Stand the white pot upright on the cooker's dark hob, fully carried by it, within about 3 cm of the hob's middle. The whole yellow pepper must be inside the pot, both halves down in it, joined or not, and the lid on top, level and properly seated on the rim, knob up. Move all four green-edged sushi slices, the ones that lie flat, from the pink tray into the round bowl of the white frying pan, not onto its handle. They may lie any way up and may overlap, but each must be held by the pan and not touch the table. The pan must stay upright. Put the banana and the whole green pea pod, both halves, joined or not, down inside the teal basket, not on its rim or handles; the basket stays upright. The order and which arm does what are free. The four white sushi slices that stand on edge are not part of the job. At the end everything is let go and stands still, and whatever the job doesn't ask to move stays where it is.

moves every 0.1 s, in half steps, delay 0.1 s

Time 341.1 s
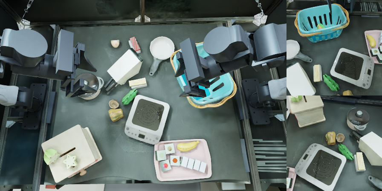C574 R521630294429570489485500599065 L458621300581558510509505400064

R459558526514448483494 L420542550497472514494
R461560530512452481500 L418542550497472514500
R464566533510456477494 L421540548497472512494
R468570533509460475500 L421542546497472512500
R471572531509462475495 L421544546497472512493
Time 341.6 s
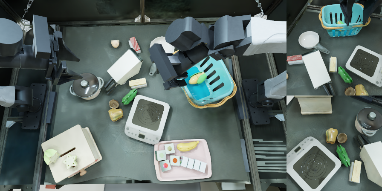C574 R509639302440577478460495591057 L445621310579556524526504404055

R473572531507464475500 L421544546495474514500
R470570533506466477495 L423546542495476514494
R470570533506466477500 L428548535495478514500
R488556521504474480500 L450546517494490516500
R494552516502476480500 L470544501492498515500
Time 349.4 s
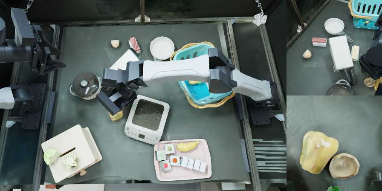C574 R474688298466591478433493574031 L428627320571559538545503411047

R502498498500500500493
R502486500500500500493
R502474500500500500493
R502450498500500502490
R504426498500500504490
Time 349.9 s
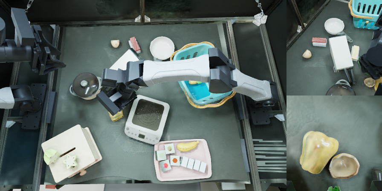C574 R474688298466591478433493574031 L428627320571559538545503411047

R504402500499500508490
R504380502499502514490
R516364506498502518490
R527356511498502520490
R545370513496502518490
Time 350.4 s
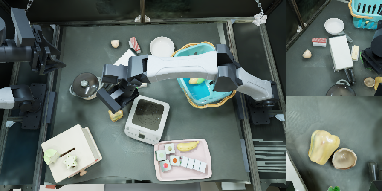C574 R478678299466591478433493574031 L428627320571559538545503411047

R549388513496502516490
R553408511495500512490
R553414511495500512490
R555416510495498512490
R559414510497498512490
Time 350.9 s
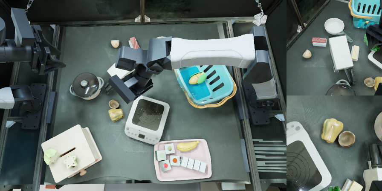C574 R491663303463590478436493577031 L428627320571559538545503411047

R559412510497498514490
R563416511497498512490
R569424511497496510490
R573430512495496508490
R579438510495496506490
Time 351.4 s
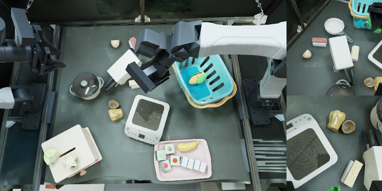C574 R503652307459589478439491578031 L428627320571559538545503411047

R583442511496496504490
R586446509496496504490
R586448509496494504490
R588454509496494504490
R590458509496494504490
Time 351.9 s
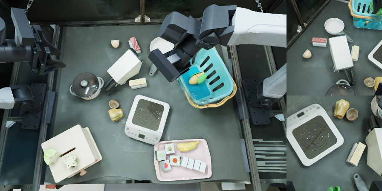C574 R519645311458588477440492580031 L428627320571559538545503411047

R592466507496494504490
R592470507496494504490
R592474507495494506490
R590478507495492506490
R590482507495492506490
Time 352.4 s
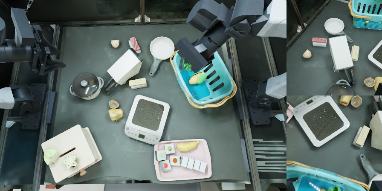C574 R537641316457587476442494581031 L428627320571559538545503411047

R586486507497492506490
R586492505497494506490
R586496505497494506490
R584500507497496506490
R582502508497496506490
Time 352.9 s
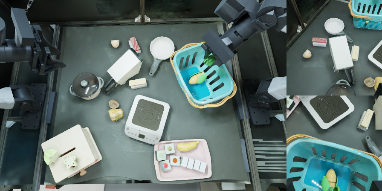C574 R554642320455586477445494583031 L428627320571559538545503411047

R554498500498492504490
R547498497497490506490
R543498496497490506490
R547502497497492506490
R533496493499492506490
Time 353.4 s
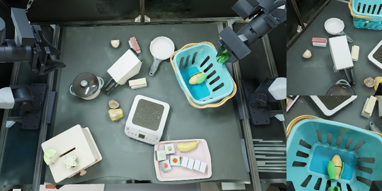C574 R566645324454586476447495585031 L428627320571559538545503411047

R525494491499490506490
R521492492499492508490
R521494494499494506490
R519494494499494506490
R515492491499492506490
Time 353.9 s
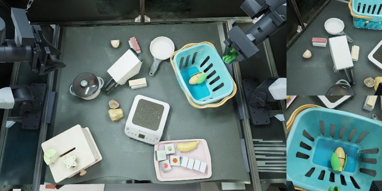C574 R572647325454585476448496585031 L428627320571559538545503411047

R515492491499494506490
R515492491501494506490
R515492491501494506490
R509490491501494506490
R503488492499494506490
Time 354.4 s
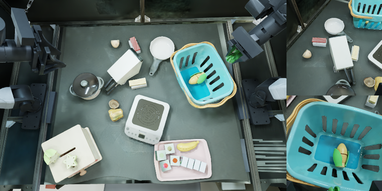C574 R576648325454585476447496585031 L428627320571559538545503411047

R497486490499494506490
R497486492499494506490
R497486492499496506490
R497486492499496506490
R497486494
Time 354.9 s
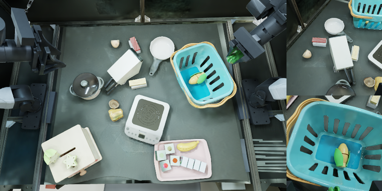C574 R576648325454585474446496584031 L428627320571559538545503411047

R496488498
R496490502
R496492504
R498494504
R500496504
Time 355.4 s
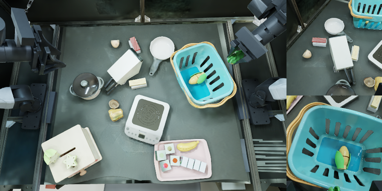C574 R576647324452584473445495583031 L428627320571559538545503411047

hold
hold
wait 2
R478496482498500500490
R454490463496500502490
R432488453493502505490
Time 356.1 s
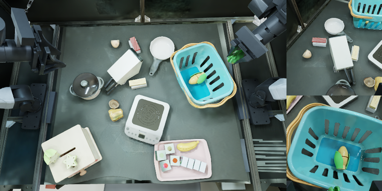C574 R575646323452584473444495583031 L428627320571559538545503411047

R422490456493510507490
R417502465493516511490
R413512469491518513490
R419534470491516513490
R425550468489512511490
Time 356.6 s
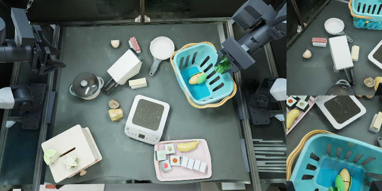C574 R561646313449581470443495582031 L428627320571559538545503411047

R439566470489508509490
R447574472489506507490
R458584478489504505490
R466590480490504503490
R475586489491504505490
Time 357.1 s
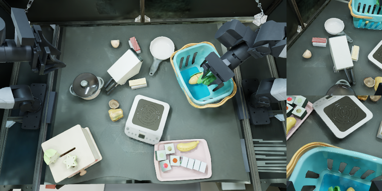C574 R553659306447578465444500583031 L428627320571559538545503411047

R478576496493504505490
R480562500495502506490
R482540502497502506490
R486534501499502506490
R490534499
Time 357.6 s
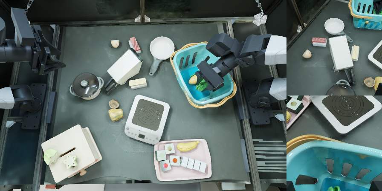C574 R552671305447576463445502583031 L428627320571559538545503411047

R494538495
R498538496
R498532496
R498530498
R498530496
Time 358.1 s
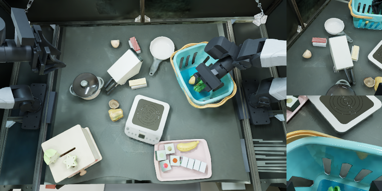C574 R551675306445575464445500583031 L428627320571559538545503411047

R500532496
R502532496
R502526496
R503520494
R503516494
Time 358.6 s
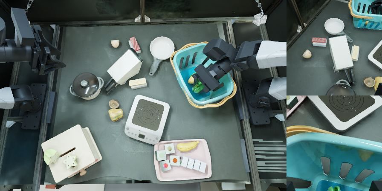C574 R550678306445575463445500583031 L428627320571559538545503411047

R505516494
R507516495
R507516495
R507514495
R504508496
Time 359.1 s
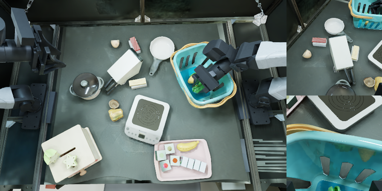C574 R551679306445575463445501584031 L428627320571559538545503411047

hold
hold
hold
R500500498500500500518
R500502498500500500518
